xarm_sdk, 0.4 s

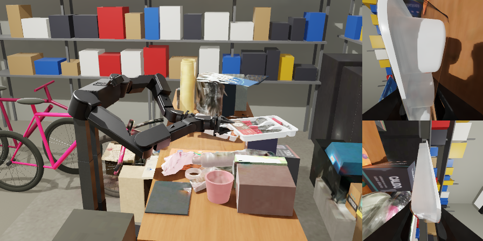R 825 -9 191, 99 11 -2, 2 -1 100, 37. L 585 326 67, 99 -1 -17, -17 0 -99, 37. Base. Camera 978 -1591 794, -24 91 -34, 97 25 0
right.set_servo_cartesian([824.7, -8.8, 191.0, 91.3, -0.7, 96.3])
right.set_gripper_position(314)
left.set_servo_cartesian([585.0, 325.6, 67.0, -99.7, -0.1, -90.5])
left.set_gripper_position(314)
base.move(0.0, 0.0, 0.0)

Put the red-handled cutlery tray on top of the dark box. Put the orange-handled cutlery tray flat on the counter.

right.set_servo_cartesian([827.7, -10.4, 189.4, 91.4, -0.6, 95.9])
right.set_gripper_position(0)
left.set_servo_cartesian([585.1, 324.6, 65.8, -99.7, 0.0, -90.6])
left.set_gripper_position(0)
